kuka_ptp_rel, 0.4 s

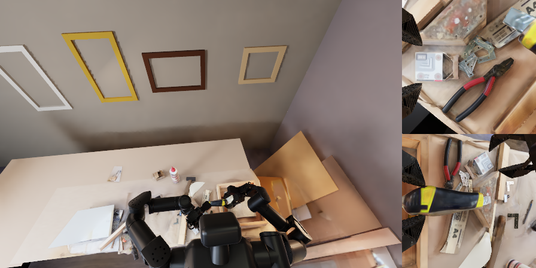R joints -12 -44 24 -132 12 49 80, 339 -112 145, -1 57 -82, 100 1 0, 45. L joints -74 42 -99 -124 138 56 71, 221 100 82, 0 -1 -100, -79 -61 1, 58. Camera -49 58 1336, 66 -3 -75, -7 -100 -2

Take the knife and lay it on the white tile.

R: GRIP(0.0)
L: PTP_REL {A1 0.59, A2 -0.18, A3 -0.73, A4 -0.15, A5 -0.57, A6 -1.27, A7 0.40}
L: GRIP(58.4)
